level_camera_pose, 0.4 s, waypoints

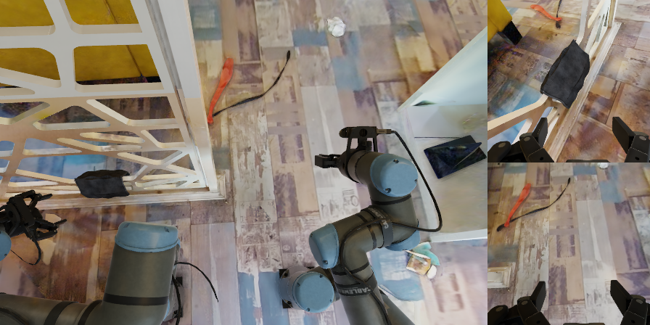R 298 794 288, -1 89 46, 100 -1 4, 88. L -543 954 163, 39 81 44, 53 19 -82, 87. Camera 1144, 4 95 32, 100 -4 0
R575699322499589546600499504088 L364739291539581544553519418087

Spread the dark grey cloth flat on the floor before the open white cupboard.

L358761294551576541528531409087
